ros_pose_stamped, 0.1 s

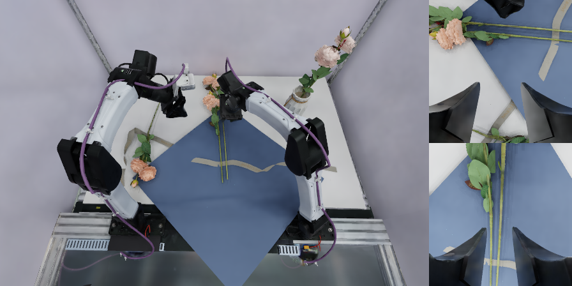R 412 -18 111, 45 18 -88, 11 -98 -14, 33. L 369 141 234, 21 -75 -62, -98 -20 -9, 51. Camera -114 15 842, 49 2 -87, 3 -100 -1
right_pose: {position: {x: 0.4116, y: -0.0175, z: 0.1114}, orientation: {x: -0.968, y: -0.038, z: -0.233, w: 0.084}}
right_gripper: {position: 0.0326}
left_pose: {position: {x: 0.3695, y: 0.1409, z: 0.2337}, orientation: {x: 0.686, y: -0.583, z: 0.361, w: 0.242}}
left_gripper: {position: 0.0508}

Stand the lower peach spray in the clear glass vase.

right_pose: {position: {x: 0.3992, y: -0.0130, z: 0.0965}, orientation: {x: -0.982, y: -0.035, z: -0.177, w: 0.057}}
right_gripper: {position: 0.0321}
left_pose: {position: {x: 0.3413, y: 0.1643, z: 0.2258}, orientation: {x: 0.684, y: -0.607, z: 0.295, w: 0.275}}
left_gripper: {position: 0.0501}
